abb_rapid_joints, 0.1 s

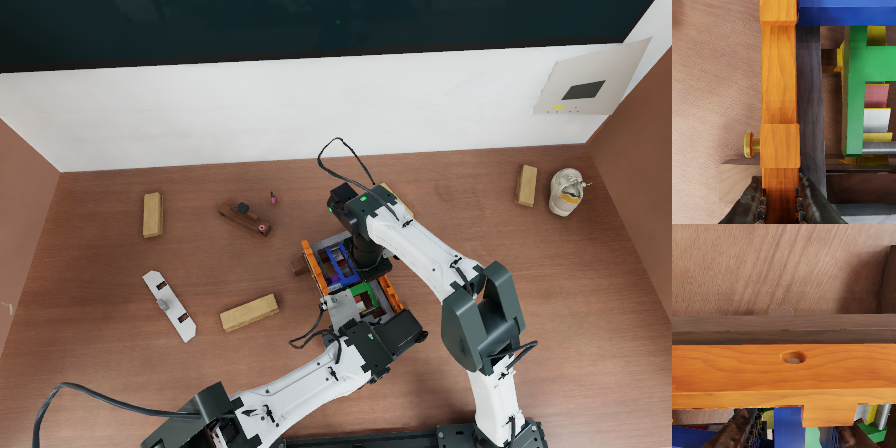R joints 31 125 108 -78 -1 100, 346 -42 104, -9 -4 -100, -94 -34 9, 25. L joints -61 97 62 -49 -31 -79, 228 22 107, 49 17 -85, 34 -94 1, 14. Camera 57 43 865, 48 -3 -88, -7 -100 -1
T_ROB_R: MoveAbsJ [30.9,125.3,107.7,-77.7,-1.0,100.5], vmax, fine, tool0;
T_ROB_R: g_MoveTo 25.2;
T_ROB_L: MoveAbsJ [-60.9,97.1,62.3,-49.5,-30.9,-79.2], vmax, fine, tool0;
T_ROB_L: g_MoveTo 14.2;

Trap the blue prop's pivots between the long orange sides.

T_ROB_R: MoveAbsJ [31.0,125.4,108.8,-78.7,-0.8,100.5], vmax, fine, tool0;
T_ROB_R: g_MoveTo 25.4;
T_ROB_L: g_MoveTo 0.0;
